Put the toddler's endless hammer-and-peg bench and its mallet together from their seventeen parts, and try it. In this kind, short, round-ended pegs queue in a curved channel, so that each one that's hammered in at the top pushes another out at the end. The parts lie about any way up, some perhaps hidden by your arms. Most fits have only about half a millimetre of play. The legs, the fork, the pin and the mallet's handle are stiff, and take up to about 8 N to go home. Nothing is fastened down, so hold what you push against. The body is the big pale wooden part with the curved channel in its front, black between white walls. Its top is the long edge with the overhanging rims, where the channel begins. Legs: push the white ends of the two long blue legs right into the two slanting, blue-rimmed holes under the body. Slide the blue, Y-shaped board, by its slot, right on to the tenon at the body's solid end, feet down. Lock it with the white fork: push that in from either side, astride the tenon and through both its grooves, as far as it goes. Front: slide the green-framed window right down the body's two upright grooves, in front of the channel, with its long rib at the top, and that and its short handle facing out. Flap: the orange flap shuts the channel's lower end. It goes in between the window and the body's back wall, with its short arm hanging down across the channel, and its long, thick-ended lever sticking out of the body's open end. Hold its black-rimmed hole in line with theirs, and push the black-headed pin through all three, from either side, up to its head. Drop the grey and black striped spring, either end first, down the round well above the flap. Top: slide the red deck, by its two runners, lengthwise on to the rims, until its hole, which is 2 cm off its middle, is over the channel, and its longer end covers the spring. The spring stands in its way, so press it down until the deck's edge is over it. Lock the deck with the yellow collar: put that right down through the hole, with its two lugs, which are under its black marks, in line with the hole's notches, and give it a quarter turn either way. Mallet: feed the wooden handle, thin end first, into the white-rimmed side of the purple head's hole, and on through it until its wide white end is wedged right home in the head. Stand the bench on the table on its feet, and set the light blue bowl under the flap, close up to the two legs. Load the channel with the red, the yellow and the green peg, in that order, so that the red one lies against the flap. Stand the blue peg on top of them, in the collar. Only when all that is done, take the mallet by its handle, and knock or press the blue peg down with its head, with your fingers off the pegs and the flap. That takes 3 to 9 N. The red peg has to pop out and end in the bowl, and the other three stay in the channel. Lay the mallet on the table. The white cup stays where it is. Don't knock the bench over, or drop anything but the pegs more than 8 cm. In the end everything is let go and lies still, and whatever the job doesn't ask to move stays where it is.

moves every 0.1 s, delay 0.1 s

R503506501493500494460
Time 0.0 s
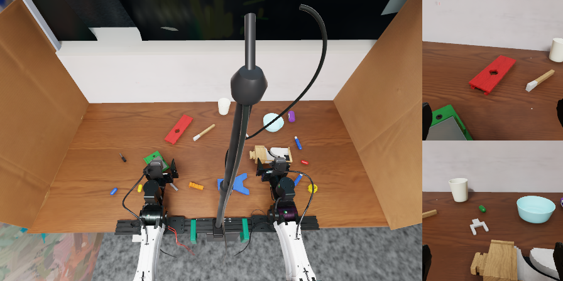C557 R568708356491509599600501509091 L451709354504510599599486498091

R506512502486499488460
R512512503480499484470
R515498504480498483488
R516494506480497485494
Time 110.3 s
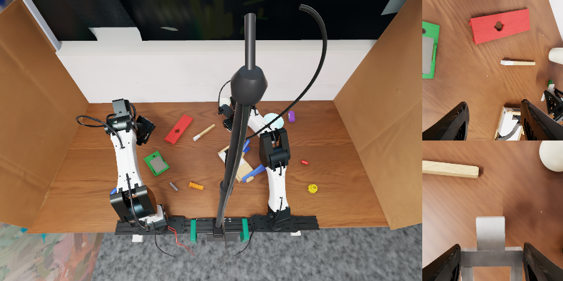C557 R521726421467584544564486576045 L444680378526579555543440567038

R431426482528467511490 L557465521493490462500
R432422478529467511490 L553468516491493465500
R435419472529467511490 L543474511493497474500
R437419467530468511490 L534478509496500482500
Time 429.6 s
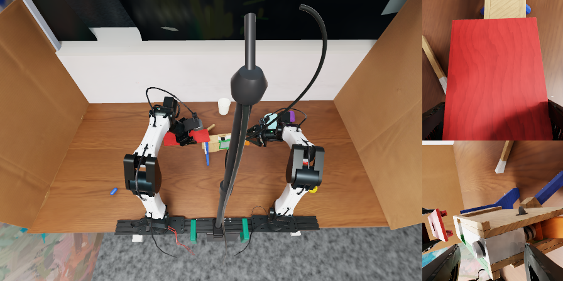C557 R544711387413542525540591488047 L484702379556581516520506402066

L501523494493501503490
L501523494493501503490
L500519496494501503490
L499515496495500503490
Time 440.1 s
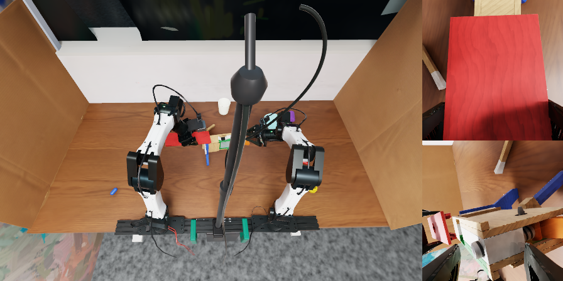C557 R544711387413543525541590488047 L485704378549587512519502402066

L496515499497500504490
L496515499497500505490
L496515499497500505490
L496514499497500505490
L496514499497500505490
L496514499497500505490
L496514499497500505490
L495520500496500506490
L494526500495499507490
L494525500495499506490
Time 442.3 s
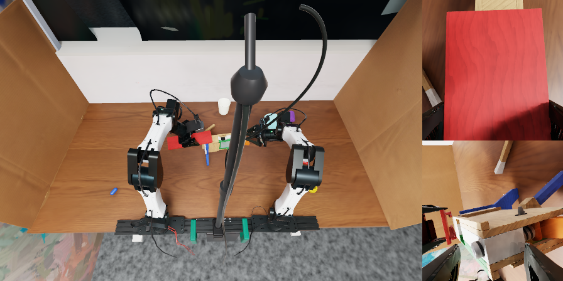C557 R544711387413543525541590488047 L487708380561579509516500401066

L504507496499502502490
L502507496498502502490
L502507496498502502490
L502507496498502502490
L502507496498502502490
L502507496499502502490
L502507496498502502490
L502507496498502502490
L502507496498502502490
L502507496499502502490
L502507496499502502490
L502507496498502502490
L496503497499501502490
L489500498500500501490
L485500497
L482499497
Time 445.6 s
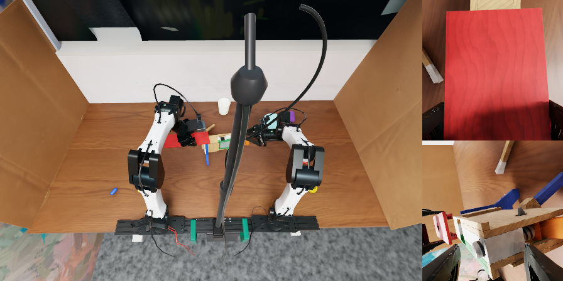C557 R544711387413542525540591488047 L484705378545589508519500402066

L491502498500500504490
L492502498500500504490
L492502498500500504490
L492502499500500504490
L492502499500500504490
L492502499500500504490
L493503499500500504490
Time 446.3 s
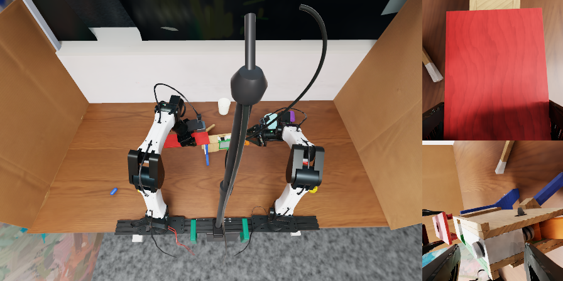C557 R544711387413542525540591488047 L484705377544589508519500402066

L493503499500500503490
L493503499500500503490
L493502499500500503490
L494503499500500503490
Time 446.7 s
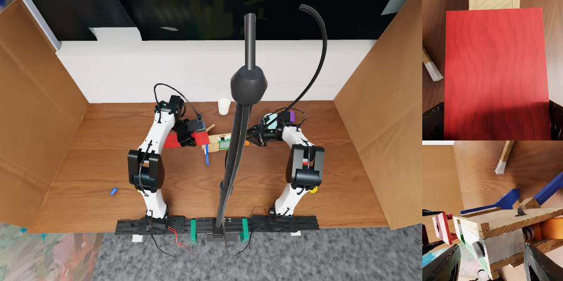C557 R544711387413542525540591488047 L483705377543590508519500402066

L495502499
L496502500
L496502500
L497502500
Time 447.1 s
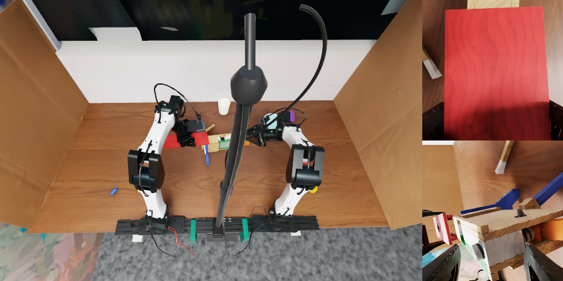C557 R544711387413542525540591488047 L483705377542590508519499402066

L498501500
L498501501
hold
hold
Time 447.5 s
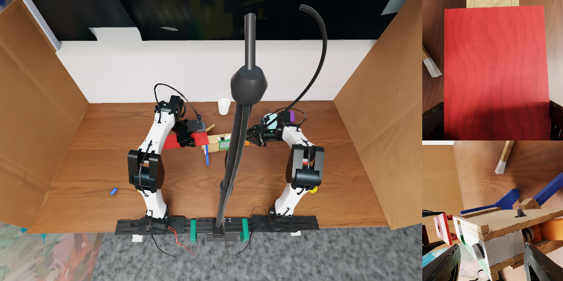C557 R544711387413542525540591488047 L482705377541591508519500402066

hold
hold
L511491504502500492490
L516487503502500489490
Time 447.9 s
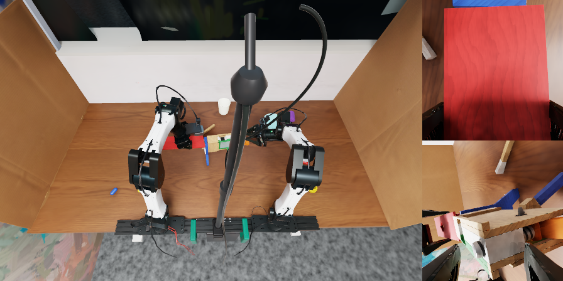C557 R544711387413542525540591488047 L478709376531595506519500402066

L516487502502501489490
L515488502502501489490
L514488502502500490490
L511489501501500492490
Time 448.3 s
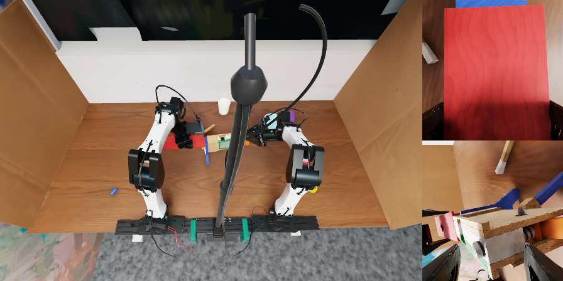C557 R544711387413542525540591488047 L479708376536593507519500402066

L509491499501500494490
L506492500501500496490
L503494501
L501494501
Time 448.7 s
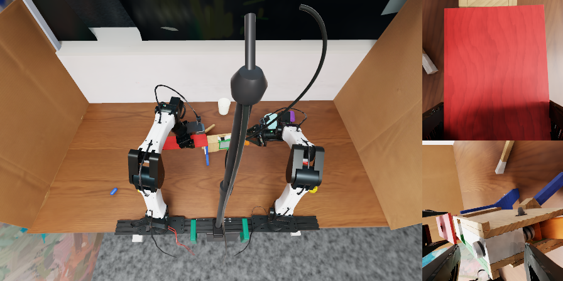C557 R544711387413542525540591488047 L482707376540591506518498402066

L500495501
L499496501
L499497500
L499498500
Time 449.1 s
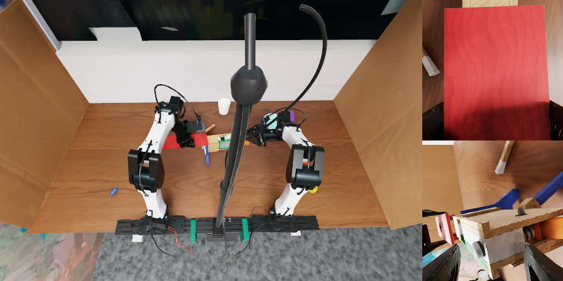C557 R544711387413542525540591488047 L482706377541591507519499402066

hold
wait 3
L497501500
L495500500
L496501499500500503490
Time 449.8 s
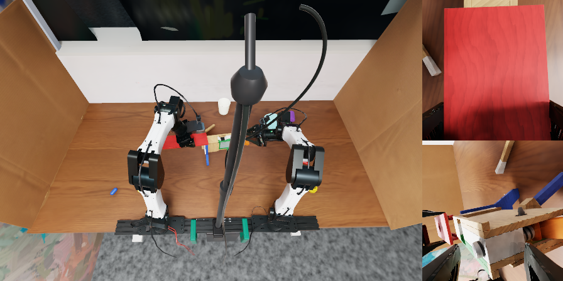C557 R544711387413542525540591488047 L481706377541591508519500402066

L499501499499500505490
L500501498499500507490
L500502499498499507490
L501505498498500506490
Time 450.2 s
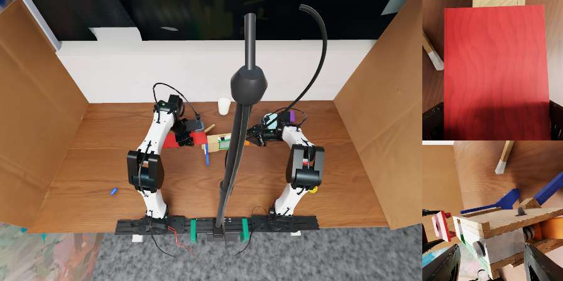C557 R544711387413542525540591488047 L480704377537592510520502402066

L501507498498500504490
L501508498497501503490
L501508497497501503490
L501508497497501502490
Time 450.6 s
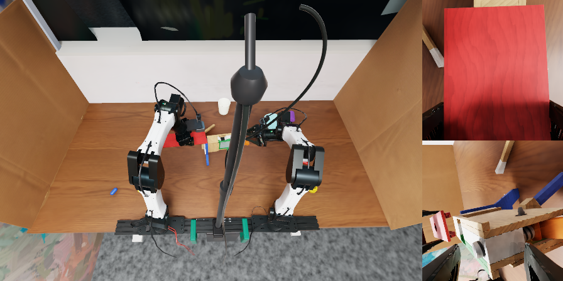C557 R544711387413542525540591488047 L480704377535593510521503402066

L501507499497501502490
L501507499497500501490
L501507500
L501505500
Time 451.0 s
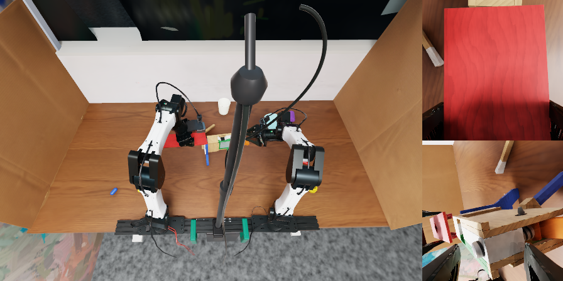C557 R544711387413542525540591488047 L481705377534594508520501402066

L500504499
L500503499
L500502499
L500502499
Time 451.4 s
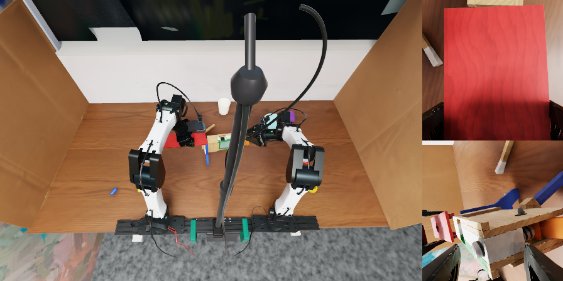C557 R544711387413542525540591488047 L481705377534594508521500402066

hold
L502502499
L504502499500501500490
L506502499
L505502500
L504502501
L503502502
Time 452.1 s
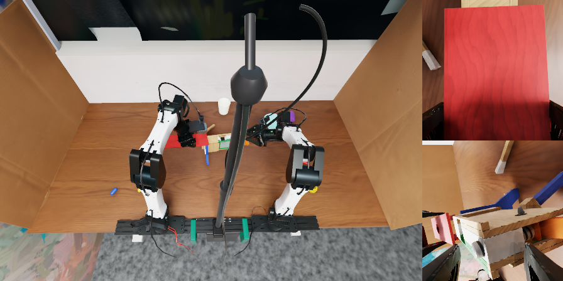C557 R544711387413542525540591488047 L482706376534594507519500402066

L503502502
L502502503
L501503504
L501504504
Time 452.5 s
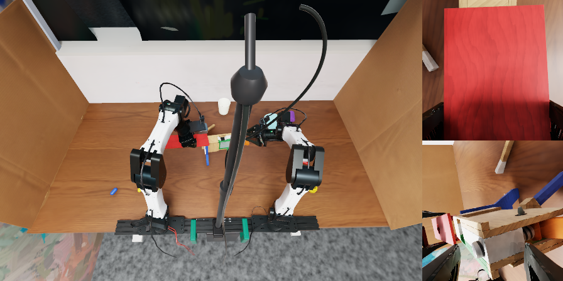C557 R544711387413542525540591488047 L483706376534594506520499402066

L501505504
L501505503
L501506502
L501507501
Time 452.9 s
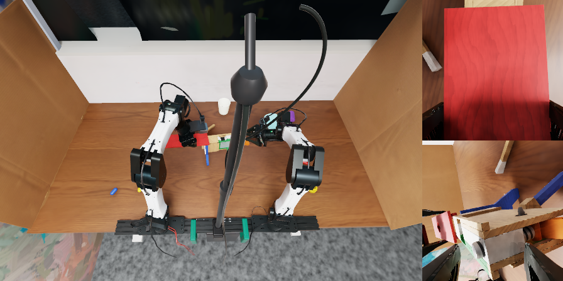C557 R544711387413542525540591488047 L483706377534594507520501402066

L501506501
L501505500
L501505500
L501505500
L501505500
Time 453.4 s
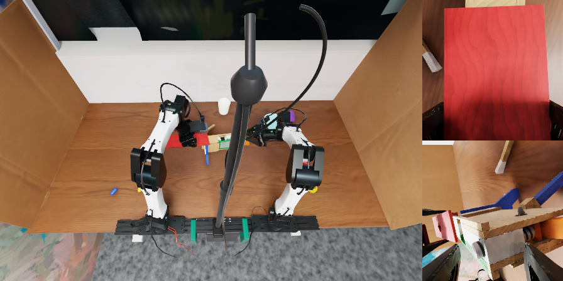C557 R544711387413542525540591488047 L483707378534594507520501402066

L500504500
L500504499
L500504499
L499504499
L499504500
L500504499
L500504499
L499504500
L499504499
L500504499
L501505500
L501506501
L501506501499501498490
L501507502500502496490
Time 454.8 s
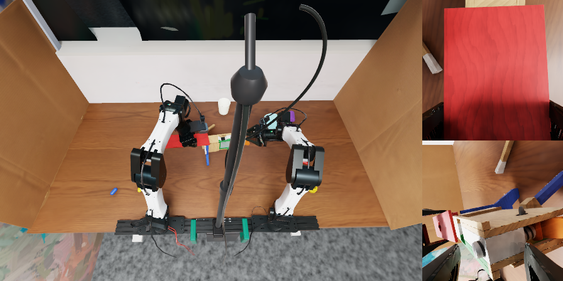C557 R544711387413542525541591488047 L483707378535593508520501402066

L502508502500503493490
L503508503501504492490
L504508503501504491490
L506508503501504491490
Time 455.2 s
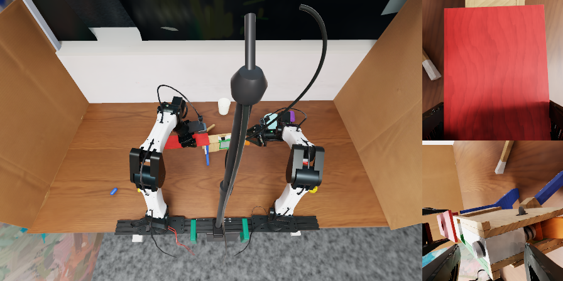C557 R544711387413542525541591488047 L484708378543590507518500402066

L508507502501504492490
L510507502501504492490
L513505501500504495490
R498500499 L515503500500503497490
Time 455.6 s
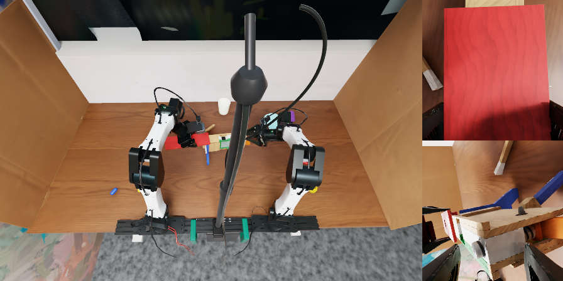C557 R545711387413543526541590488047 L484710379549587508516500401066

R498500499 L514502499500503498490
R498500499 L514502499499503498490
R498500499 L514502499499503498490
R498500499 L511502499499502498490
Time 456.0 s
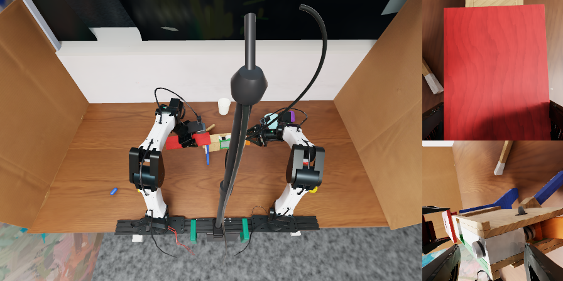C557 R545711387413543526541590488047 L486710379550586508515501401066

L506502499
L505502498
L503501498
L503501498
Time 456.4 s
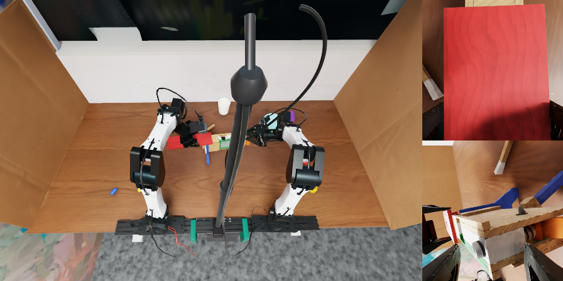C557 R545711387413543526541590488047 L487710380551586508515500401066

L503501499
L502501499
L502501499
L502501499
L502501499
L502501499
L502501499
L502501499
L502501499
L502501499
L501501499
hold
L501501499500501500509
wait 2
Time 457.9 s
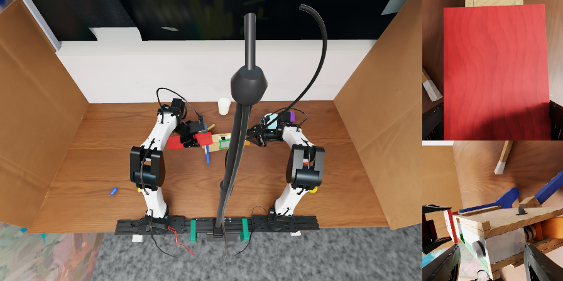C557 R544711387413542525541591488047 L488710380551586507514500401067

L499498499
L504499500
L510499502
L517499502500502500500
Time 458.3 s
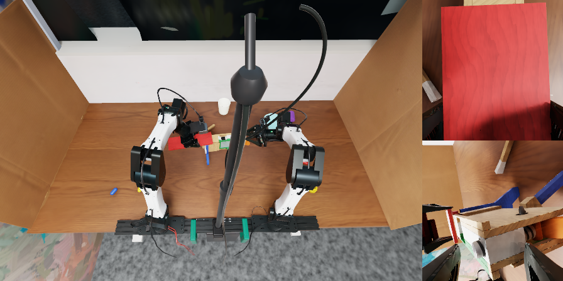C557 R544711387413542525540591488047 L488711380550586507514500401067

L524499503
L532498504499502498500
L534495504499500496500
L535490504500499495500
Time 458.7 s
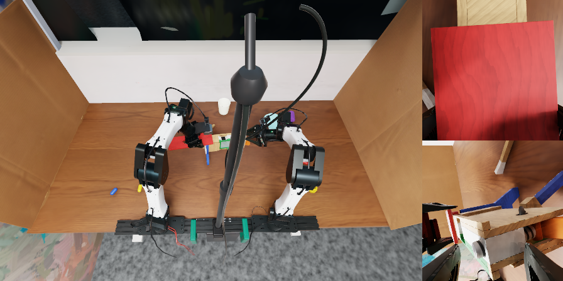C557 R544711387413542526540591488047 L495714380547588504511499401066

L534487505501498495500
L531484506502498495500
L528484507502497495500
R501501501 L523483507502497495500
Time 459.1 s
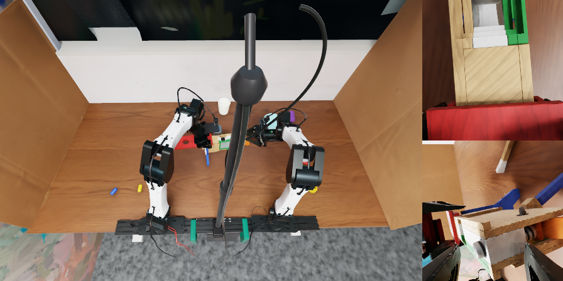C557 R544711387413542525540591488047 L505715380547588502509498400066

R502501502 L518483509502496495500
R503501502 L510483510502495495500
R503501502 L504483510503495496500
R503501502 L501483509503495496500
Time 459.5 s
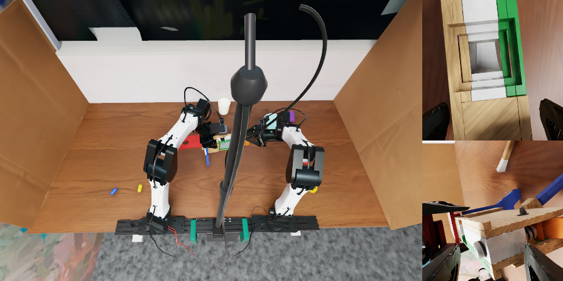C557 R544711387412541525540591488047 L509714380548588501508497400066

R502501502 L501483509503496496500
R502501502 L501483509503496496500
R502501502 L501483509503496496500
R502501502 L500485508503496497500
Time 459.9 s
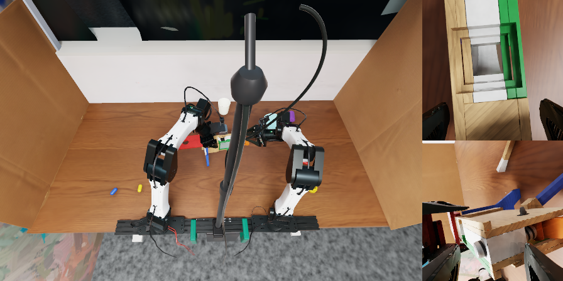C557 R544711387412541525540591488047 L510713380550587502509497400066

R502501502 L498489507503497498500
R502501502 L496492506503498499500
R502501502 L496492505503499499500
R502501502 L497492504503499500500
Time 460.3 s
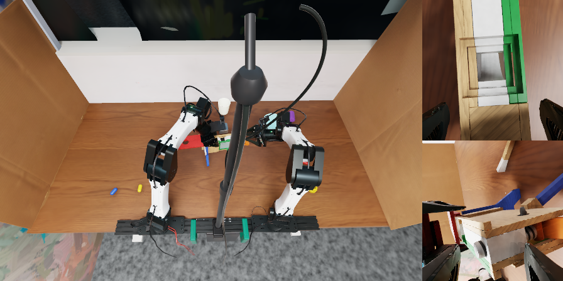C557 R544711387412542525540591488047 L510712381551586503511497401066

R502501501 L497492504503499500500
R502501501 L497493504503499500500
R502500501 L497495503
R501500501 L497496502
L497497502
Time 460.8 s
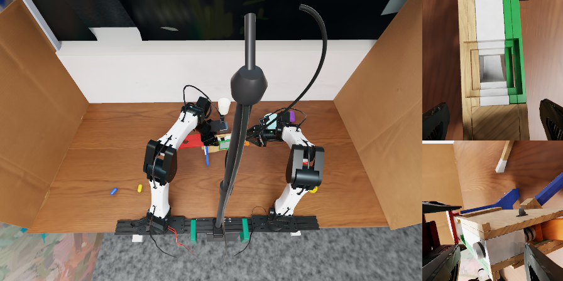C557 R544711387413542525540591488047 L510711381551586504511498401066

L497500501
L497502501
L498502501
L498502501
L498502501
L498502500
L498502500
L498502500
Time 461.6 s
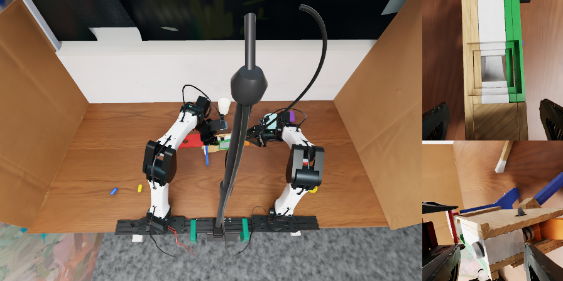C557 R544711387413542525540591488047 L510710382551586505511499401066

L499502500
L499502500
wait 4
L499501500
L497500501499498500500
L499502501
L502505500
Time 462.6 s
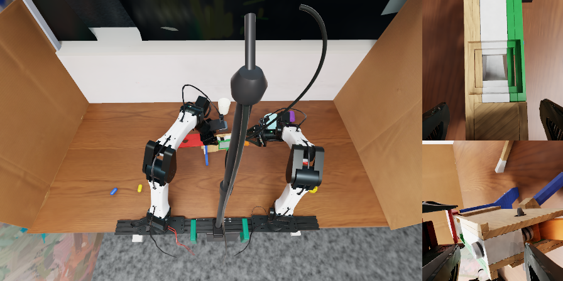C557 R544711387413542525540591488047 L509710382551586506513499401066

L504505499
L505505498
L505500496
L506496496
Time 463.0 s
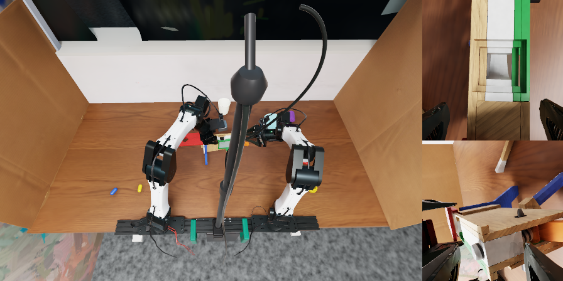C557 R544711387413542525540591488047 L509710383551586507514500401066

L507496496
L508496497
L510500496
L511503495
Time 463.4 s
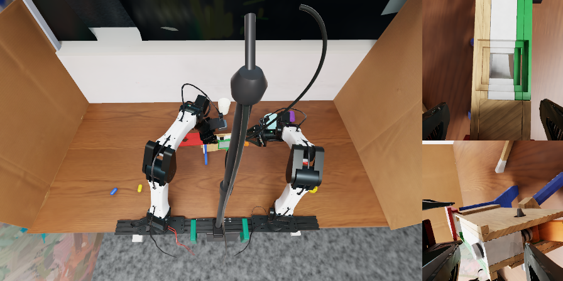C557 R544711387413542525540591488047 L509709384550586509515502401066

L515504494497502499500
L518504495497502499500
L518504494497502498500
L516506494496503498500
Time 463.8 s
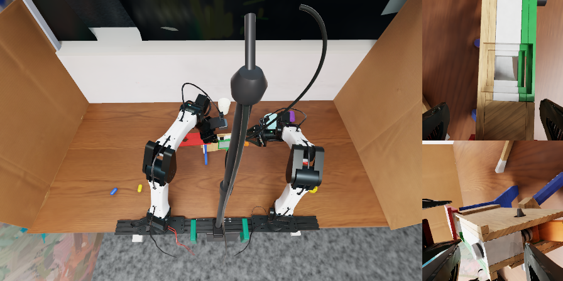C557 R544711387413542525540591488047 L510708384549586510515503401066

L513509493496502499500
L512509493496502499500
L512509493496502499500
L512509492495503499500
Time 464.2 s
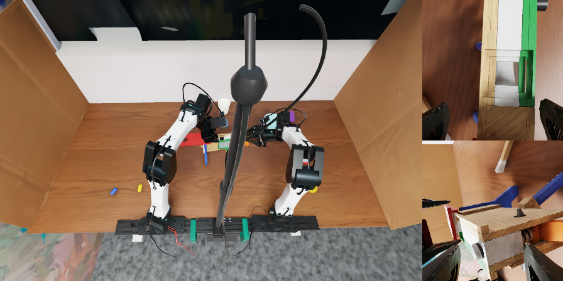C557 R544711387413542525540591488047 L511708384550586511515503401066

L510509493495503499500
L507508496496502499500
L504504497497501499500
L502500498
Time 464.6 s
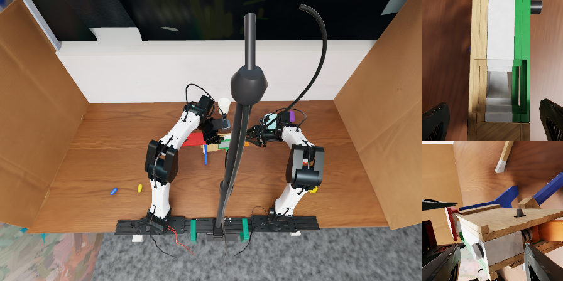C557 R544711387413542525540591488047 L513710383550586507514500401066

L501499498
hold
hold
hold
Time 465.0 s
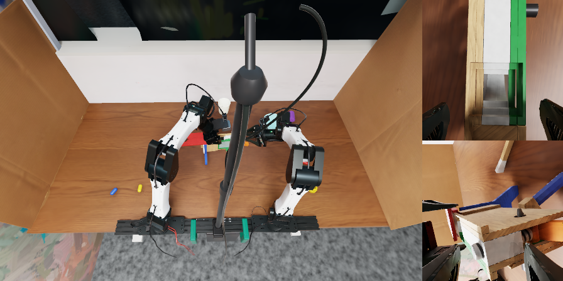C557 R544711387413542525540591488047 L513710383551586506513499401066

hold
L505501501500501500500
L509501501501503500500
L515501501501504500500
L518500501500504500500
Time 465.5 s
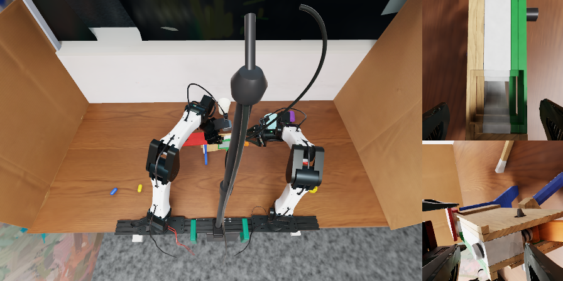C557 R544711387413542525540591488047 L516710383551586505511499401066

L519500502
L518500502
L515500501
L513500501
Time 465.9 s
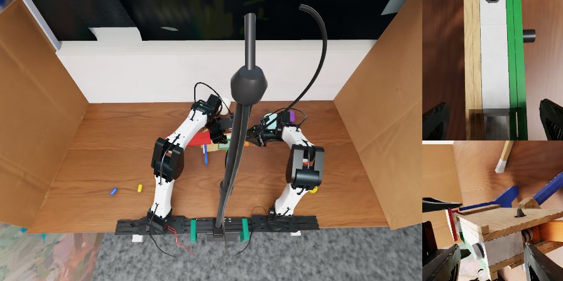C557 R544711387413542525540591488047 L522710384552586504508500400066

L507500502
L502501502
L498501502
L498501502
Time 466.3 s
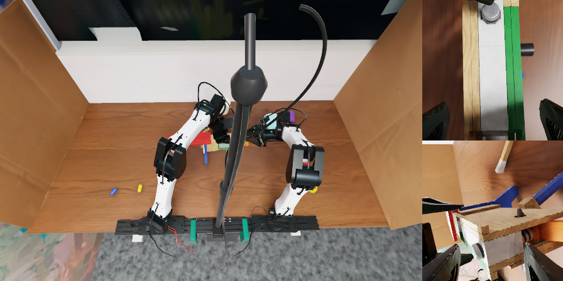C557 R544711387413542525540591488047 L525710384552585503508499400066

L498501502
L498502502
L498502501
L498501501
L499501501
hold
